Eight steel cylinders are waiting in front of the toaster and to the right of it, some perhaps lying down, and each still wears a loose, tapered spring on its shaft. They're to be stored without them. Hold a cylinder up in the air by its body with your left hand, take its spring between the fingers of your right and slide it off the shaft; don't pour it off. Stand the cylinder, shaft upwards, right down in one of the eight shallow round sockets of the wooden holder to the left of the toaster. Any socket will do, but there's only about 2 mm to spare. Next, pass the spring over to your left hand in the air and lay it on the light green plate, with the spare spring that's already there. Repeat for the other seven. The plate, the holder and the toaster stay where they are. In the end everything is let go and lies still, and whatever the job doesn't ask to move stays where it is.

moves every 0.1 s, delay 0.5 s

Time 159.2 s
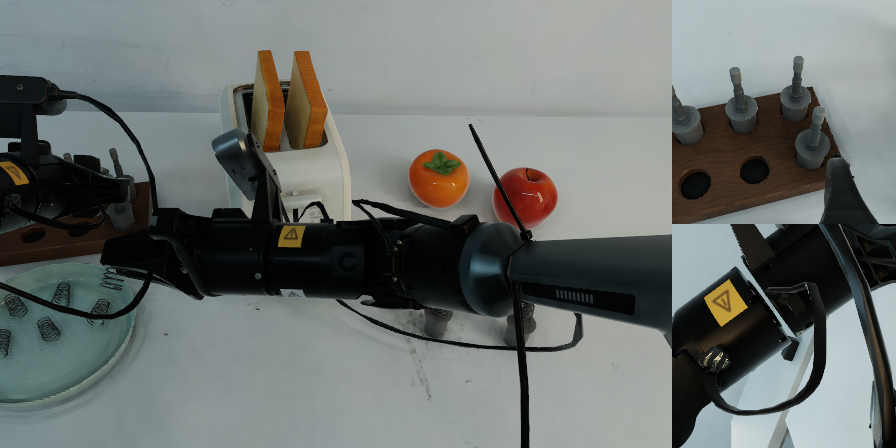C543 R455584329402516515520590538014 L439586359503557582600503495035

L512491460498505500500
L514498458499505500500
L516508458499506500500
L516514458499507499500
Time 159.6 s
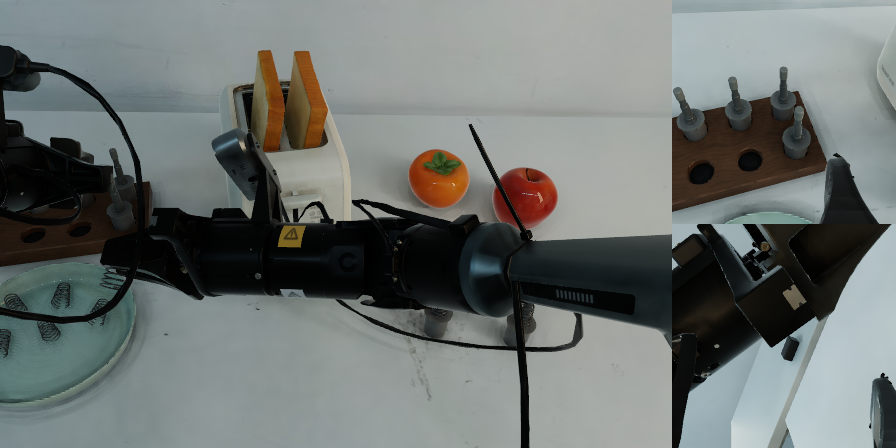C543 R455584329402516515520590538014 L441576349505555583600503492035

L515520460499507500500
L516522463501508500500
L516525467501508499500
L515526471501508499500
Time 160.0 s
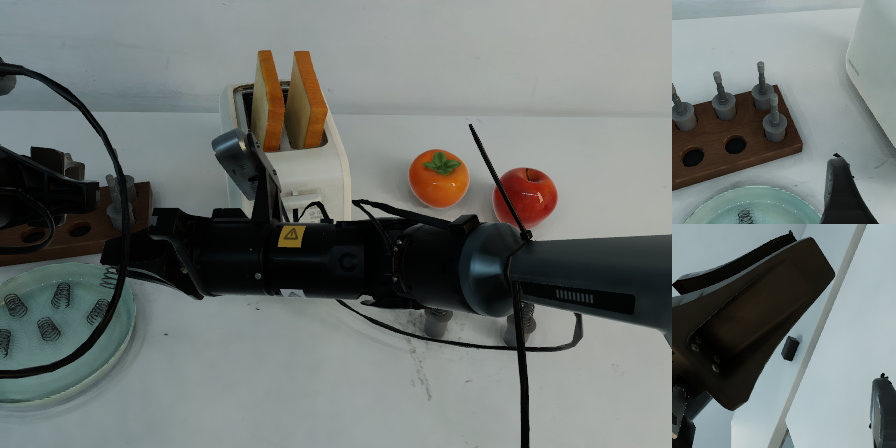C543 R455584329402516515520590538014 L446572337510553584599503487035

L510519480501506500500
L509516487501504500500
L509515491501504500500
L509513499
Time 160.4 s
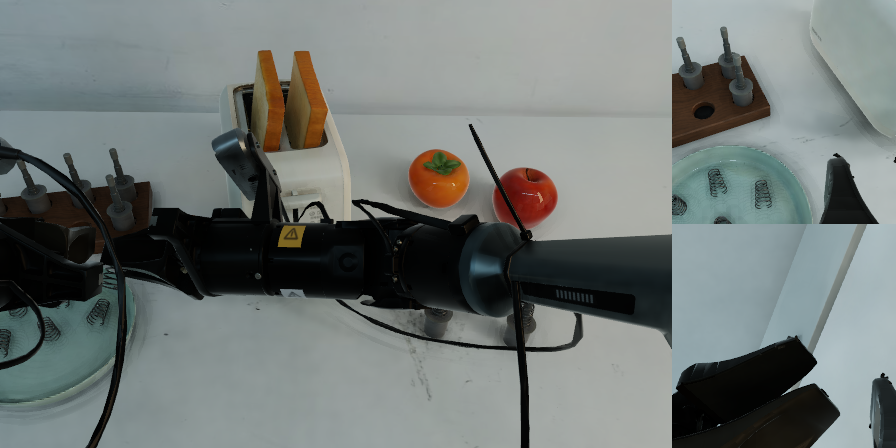C543 R455584329402516515520590538014 L451580323518553583597502478035

L507510506
L506508509
L505508508
L504507508
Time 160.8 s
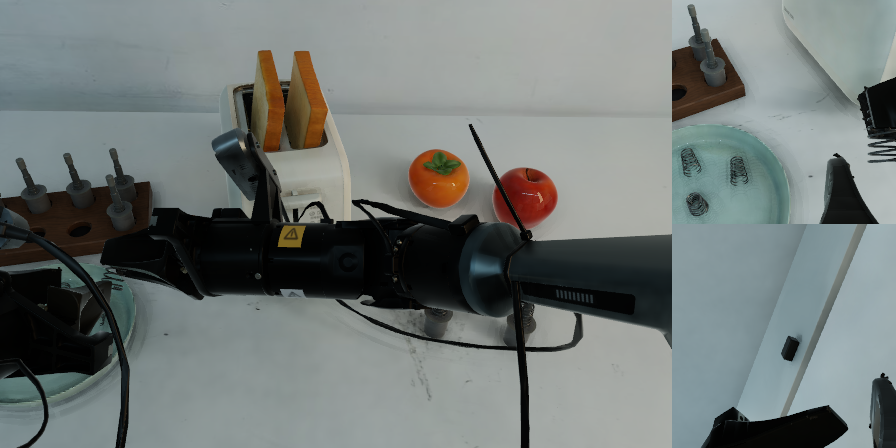C543 R455584329402516515520590538014 L454584320522551583596502473035

L504505508
L505504508
L504504508
L504504506
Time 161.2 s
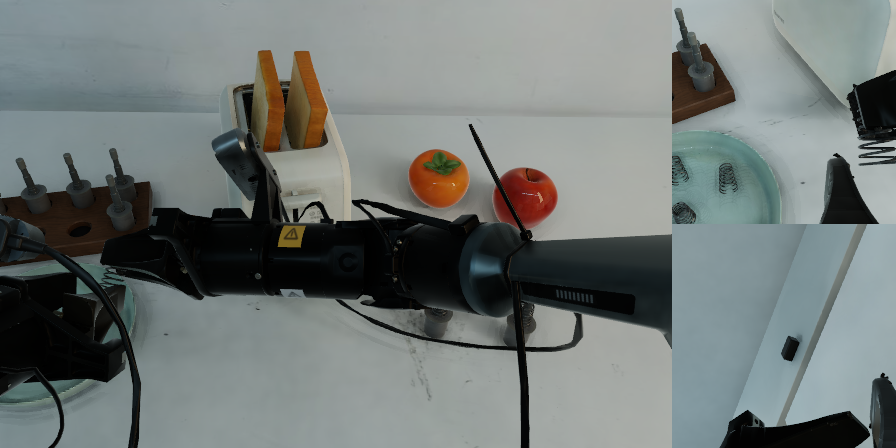C543 R455584329402516515520590538014 L455586322523550583596502472035

L503504504
L503504502499500500474
L503503501499500500474
L502503501499501500487
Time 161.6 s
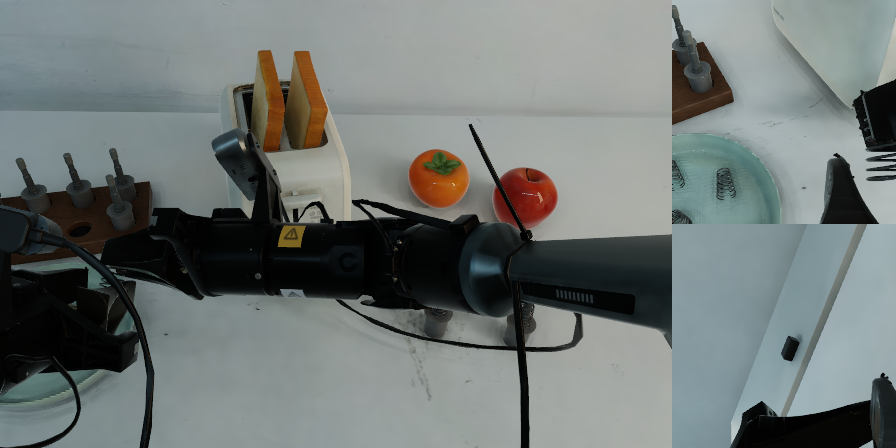C543 R455584329402516515520590538014 L456587324523550583596502472035

L501503500498500500492
L501503500498500500493
L501503500498500500493
R500500499500500500516 L501503500
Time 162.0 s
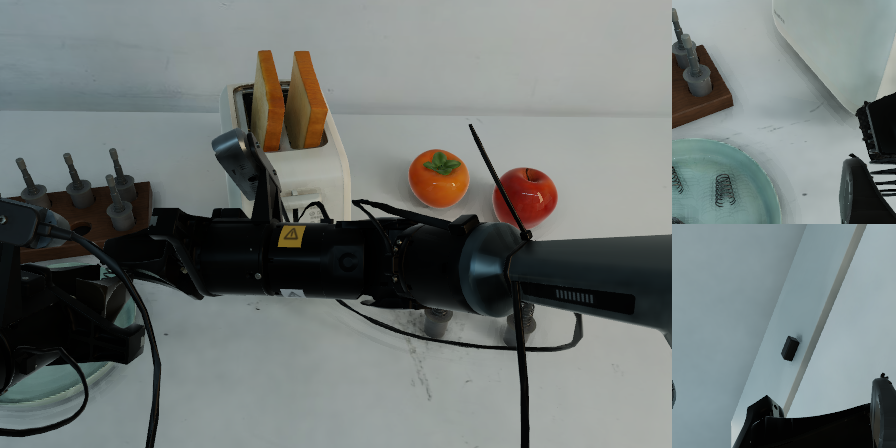C543 R455584329402516515520590538014 L457587325523550583596502472018

R500500499500500500516 L501502500
R499500499500500500509 L501502499
hold
hold
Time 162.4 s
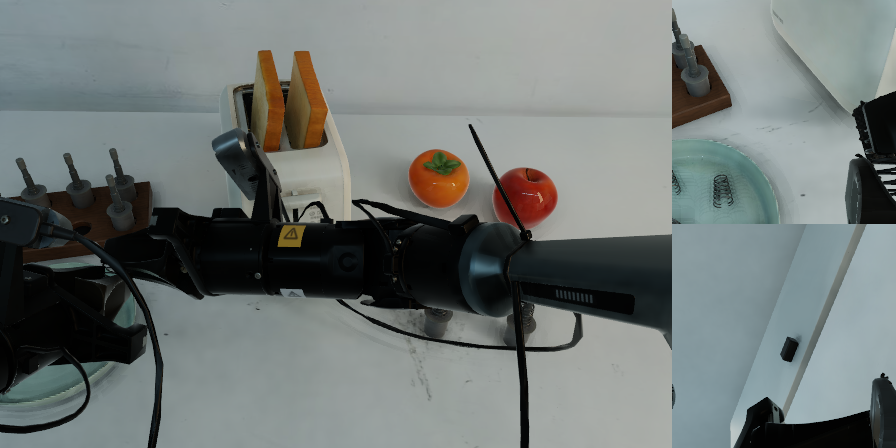C543 R456584329402516515521590538014 L457587325523550583596502472017

hold
hold
hold
R505499501 L488502503499496501490
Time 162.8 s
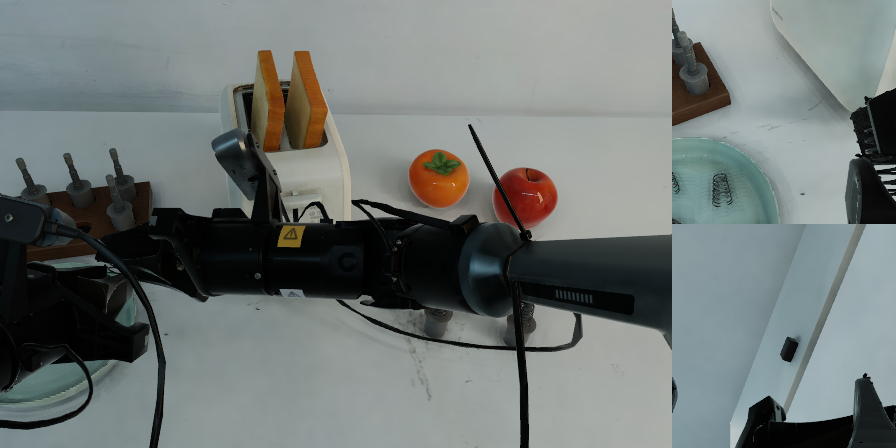C543 R455584329402516515521590538029 L457588326523551583596502472017

R509498501 L477505506498492501490
R512498500501500500500 L468512506494489501490
R513496499 L464519506491488502490
R514494499503499500500 L463525505487487502490
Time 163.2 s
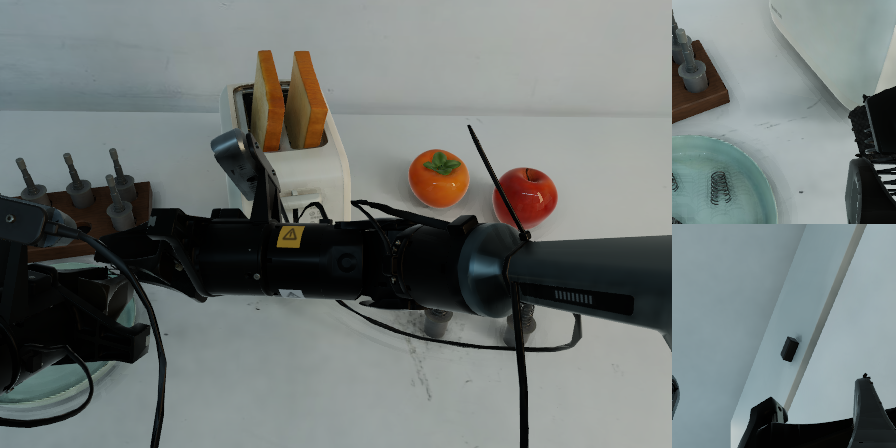C543 R455584329402516515521590538029 L457588325523551583596502472017

R514493498504499500500 L463527504484487502490
R514492497505499499500 L463526504482487501490
R515492496507499499500 L462525504482487501490
R515491496507499499500 L462524504482487501490
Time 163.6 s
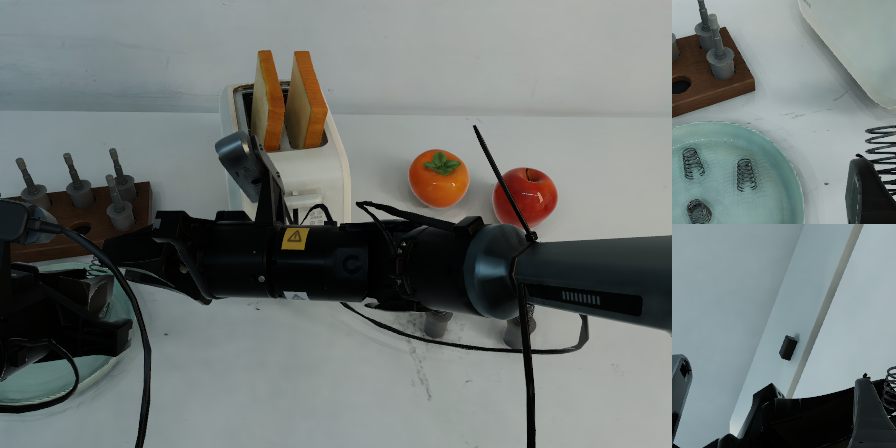C543 R457584328403517515521590538029 L449591327515556581598502481017

R515491496508499498500 L461525504482487501490
R514491496508499498500 L463527504484487500490
R514492496508499498500 L465529504486488500490
R513492496509499498500 L472529503490491499490
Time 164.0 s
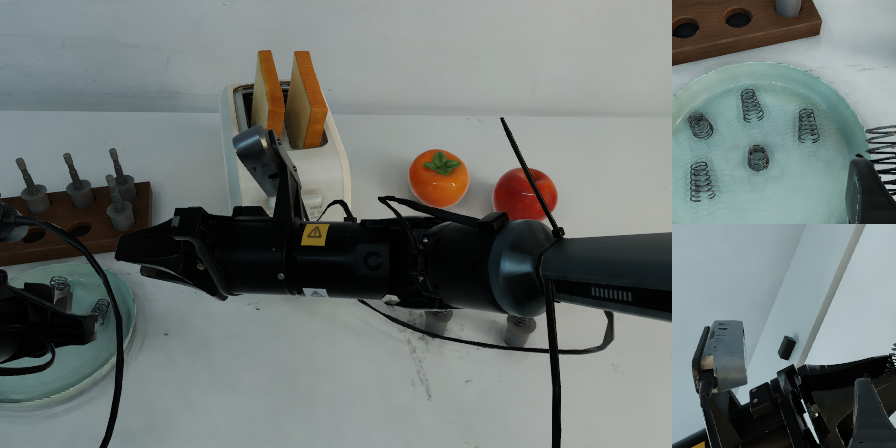C543 R461582328403516516522588543029 L436601328502573569600500497017

R513492497509499498500 L479528502493493500490
R512492497509499498500 L488528501496497500490
R512492497509499497500 L494528502
R513492496509499497500 L496525501
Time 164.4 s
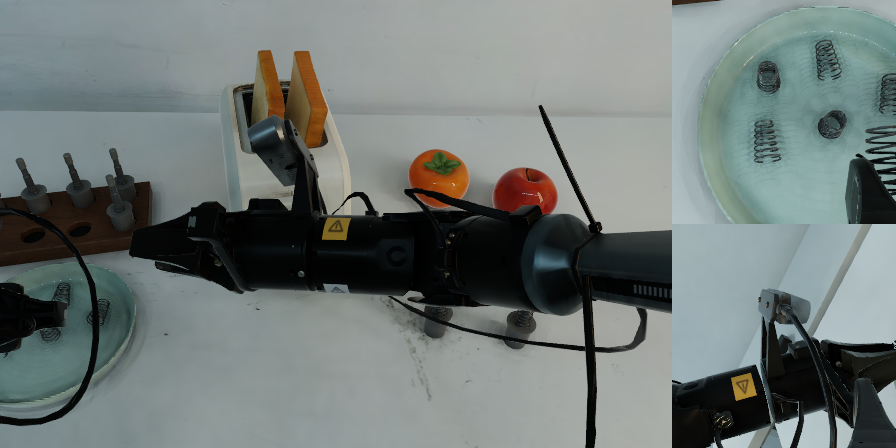C543 R464579327403517517523584549029 L426608330494583556600501509017

R513493497509499497500 L497522500
R513494497509500497500 L497513500501499500514
R513494497509500497500 L498506500501499500508
R514494497509500497500 L497492498
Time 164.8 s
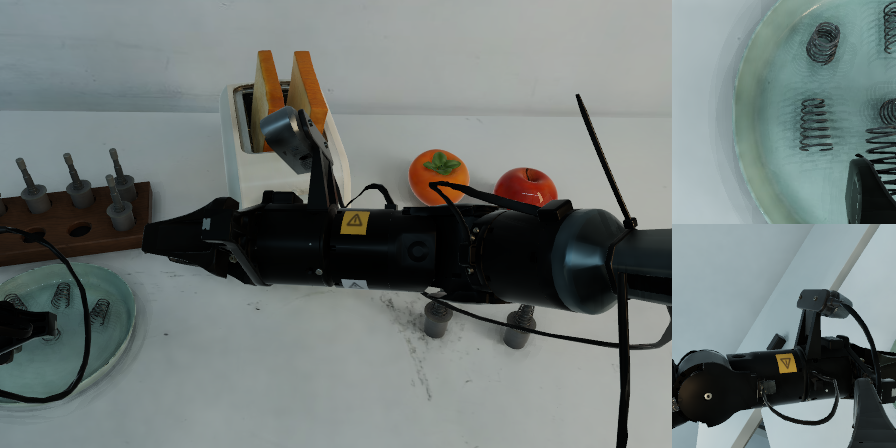C543 R467576326403517518524579557029 L422618330492587549599501514017

R514494498509500497500 L496481497
R515495498508501496500 L497475497
R515495498508501496500 L499471500
R515495497509501496500 L508477501503502501500
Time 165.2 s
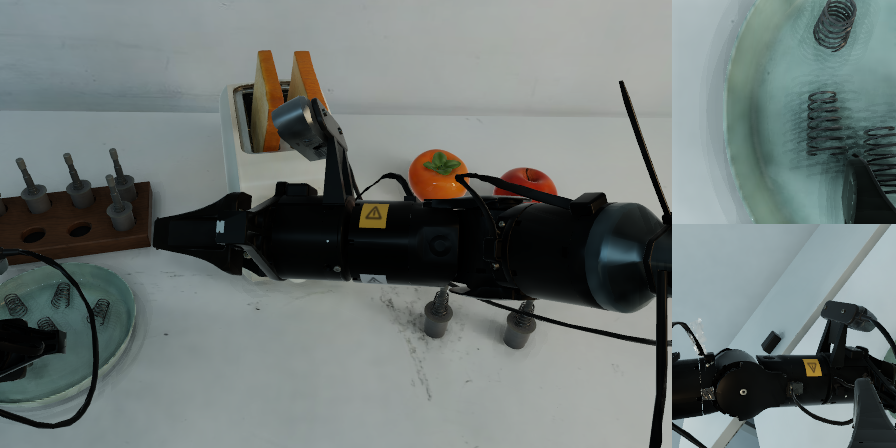C543 R470573324403516518524573564029 L422623331492586550599501514026

R515495498509501496500 L516482501505505501500
R515496498509501496500 L528488501507510501505
R515496498508501496500 L536492500509513501505
R515496498508501496500 L540495501510515501509
